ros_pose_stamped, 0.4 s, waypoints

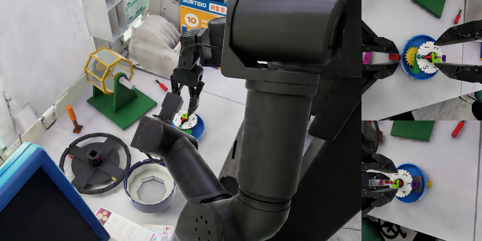R 256 -9 97, -2 28 -96, -100 -6 0, 38. L 243 85 24, 0 -50 -87, -100 0 0, 23. Camera -21 596 847, 27 -58 -77, -90 -43 0
right_pose: {position: {x: 0.2561, y: -0.0094, z: 0.0968}, orientation: {x: -0.721, y: 0.678, z: 0.102, w: 0.097}}
right_gripper: {position: 0.0383}
left_pose: {position: {x: 0.2434, y: 0.0850, z: 0.0243}, orientation: {x: 0.683, y: -0.682, z: 0.185, w: 0.182}}
left_gripper: {position: 0.0227}

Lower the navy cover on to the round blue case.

right_pose: {position: {x: 0.2636, y: -0.0348, z: 0.1375}, orientation: {x: -0.723, y: 0.676, z: 0.106, w: 0.094}}
right_gripper: {position: 0.0368}
left_pose: {position: {x: 0.2440, y: 0.1014, z: 0.0488}, orientation: {x: 0.684, y: -0.682, z: 0.185, w: 0.181}}
left_gripper: {position: 0.0270}
